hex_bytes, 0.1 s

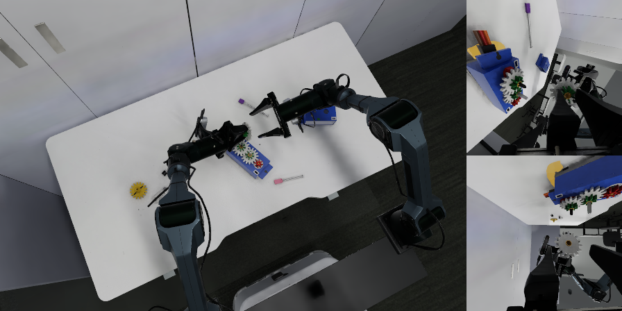R 101 1037 383, -86 42 -28, 35 8 -93, 70. L 53 1044 358, 81 38 45, 19 -89 41, 27. Camera 1229, 2 96 27, 100 -2 0

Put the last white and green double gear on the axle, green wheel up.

7FB81C7C27B487F75D489800800800800800800E17
